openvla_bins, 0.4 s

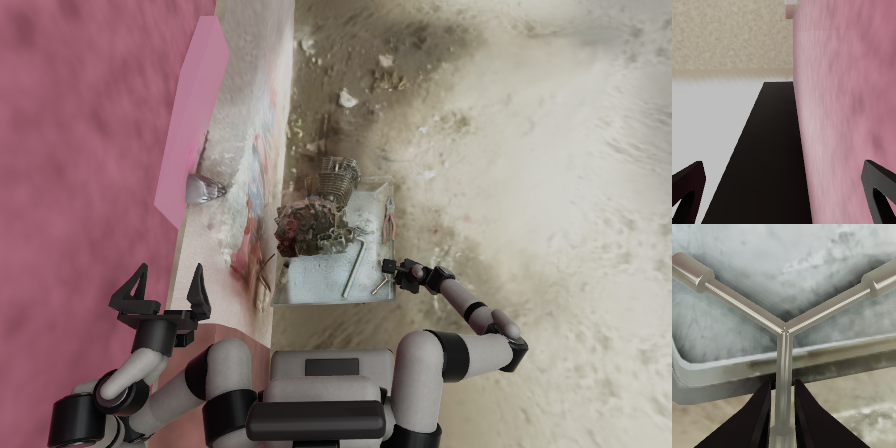R 210 195 1294, -39 32 86, 23 -87 43, 13. L -275 78 632, 0 -86 50, -100 0 -1, 89. Camera 1707, -1 -41 -91

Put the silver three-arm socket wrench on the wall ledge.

125 121 108 132 118 129 0 128 128 128 128 128 128 255
